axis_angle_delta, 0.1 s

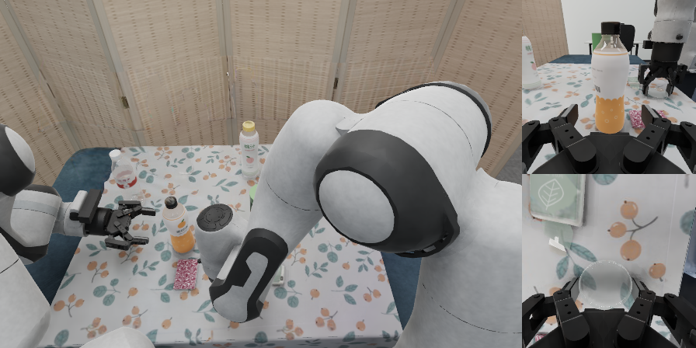R 292 66 15, 0 0 -100, -100 2 0, 67. L 458 273 97, -4 -98 -20, -100 4 0, 85. Camera -82 3 832, 70 -5 -71, -7 -100 0

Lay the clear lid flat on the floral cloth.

right position: -0.1 -0.2 1.3; rotation: -0.71 0.51 0.49 0.1; gripper: 8.5
left position: 0.0 0.0 0.0; rotation: 0.04 0.21 0.98 0.1; gripper: 8.5
